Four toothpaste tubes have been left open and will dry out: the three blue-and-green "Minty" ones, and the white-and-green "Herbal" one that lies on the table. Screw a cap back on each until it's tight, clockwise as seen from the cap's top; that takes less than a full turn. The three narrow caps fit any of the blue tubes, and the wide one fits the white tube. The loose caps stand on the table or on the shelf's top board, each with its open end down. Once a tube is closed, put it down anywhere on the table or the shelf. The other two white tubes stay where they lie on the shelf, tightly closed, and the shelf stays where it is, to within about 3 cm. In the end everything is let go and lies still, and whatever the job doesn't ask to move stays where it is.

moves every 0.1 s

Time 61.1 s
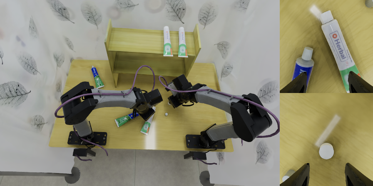C562 R547715350483595528583499556043 L509713328516598512574496432050

L524512502497459507500
L515506503499468505500
L503505503500479505500
L496506502500487506500
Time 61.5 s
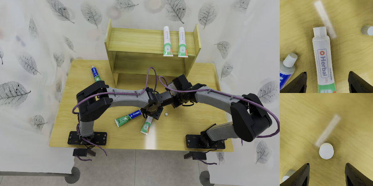C562 R547715350483595528583499556043 L516713329512598513589495456050

L493506501500493506500
L494506501500495505500
L495506501501497505500
L496506501501498504500
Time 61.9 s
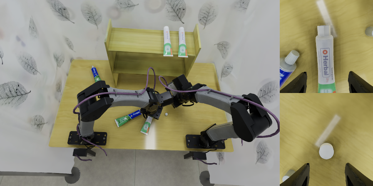C562 R547715350483595528583499556043 L515714329509599513591497459050

L496505501501499504500
L497503501
hold
hold
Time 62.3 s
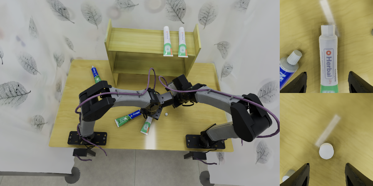C562 R547715350483595528583499556043 L514715329506599514592500460050

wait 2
R499506502 L501506499498499500500
R498513503 L501512498497499501500
R496521504 L502520498497499501500
R496528504 L503524499496499500500
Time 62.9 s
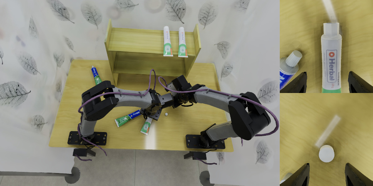C562 R546718350483595528583499556043 L514719329503599513592503461050

R496528505 L504523499497499499500
R495524507 L504522499497499498500
R495517508 L502518498498499498500
R495512507 L500514498498499498500
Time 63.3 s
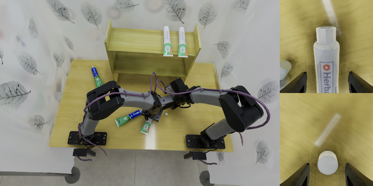C562 R546725351483595527583499556043 L515724329503599513592502461050

R497508505 L499510498
R498506503 L499507498
R500506501 L498506497
R501507500 L498505497
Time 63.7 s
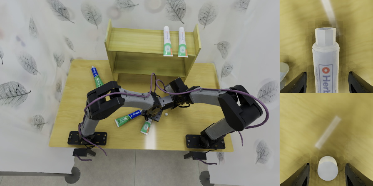C562 R545725352482594529583499556043 L515725329504599513592501461050

R501507499 L497506497
R501506499 L498504498
R501504499 L499503499
hold
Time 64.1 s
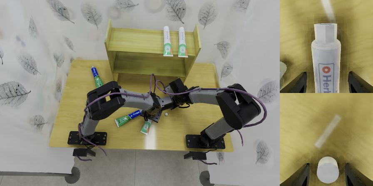C562 R545726352483594528583499556043 L515726328504599511592500461050

hold
hold
hold
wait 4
R500500500500500500475 L500500500500500500463
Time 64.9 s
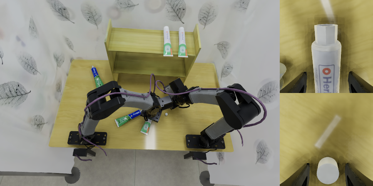C562 R545726352482594528583499556038 L515726329505599511592500461042

R500500500500500500475 L500499500500500500463
R500500500500500500486 L500499500500500500479
R500500500500500500495 L500500500500500500481
R500498500500500500495 L500498500500501500481
R500497500500500500495 L500497500500501500481
R501489499500500500505 L500488500
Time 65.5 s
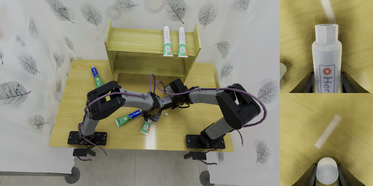C562 R545726351483594528583499556024 L515726329505599511592500462032

R501482498 L500479499
R499466496507488502500 L491468501502507489490
R495451496515476504500 L483458504504513478490
R491443494522463507500 L485449513508529472490
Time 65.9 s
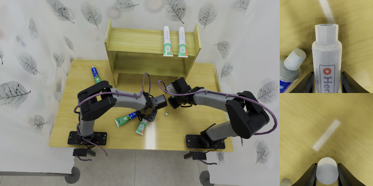C562 R545717351477591534576496564024 L506722328510599509590495457032

R490446487524454507500 L500444522512543470490
R489453484524449505500 L520450528518555471490
R485455483525446505500 L524457527522561474490
R482454482528444505500 L523461524526564476490
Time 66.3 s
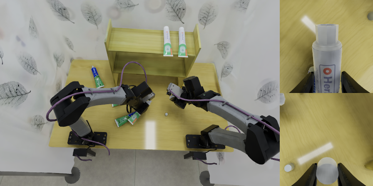C562 R543702348454579540543481588024 L504711337536593510562484423032

R480453480531444505500 L524460522529564474490
R479450479533444507500 L525457522531564473490
R478447478535444509500 L526455521533564472490
R476448482535445511500 L526456518532557473490
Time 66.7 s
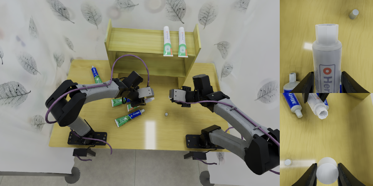C562 R540691344432566532500456590024 L505706345555583503512495401032

R473449484537446512500 L526457515530551474490
R470463489531454511500 L526462510524540477490
R470477493526462510500 L523468506519531481490
R475487497518475508500 L519472503514521485490
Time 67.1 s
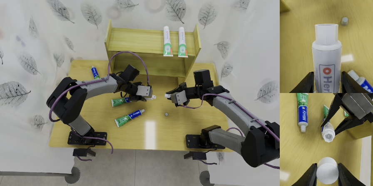C562 R534686342417554516471436571024 L508702348566575495479512403032

R479489501514484507500 L517475502510514487490
R485485502511490506500 L515476503508509489490
R490486502508494505500 L515477504506506490490
R493487500505496504500 L514478504506505490490
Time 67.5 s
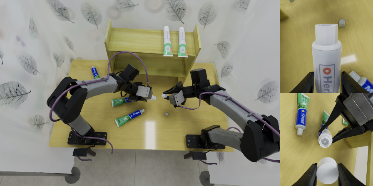C562 R530685342415551513468430564024 L508701347567574494473516405032

R494488499504496504500 L514478504505505491490
R495489498503496503500 L512480504505504492490
R496489498503497503500 L509484504504503494490
R496490499502497503500 L504491501502501496490
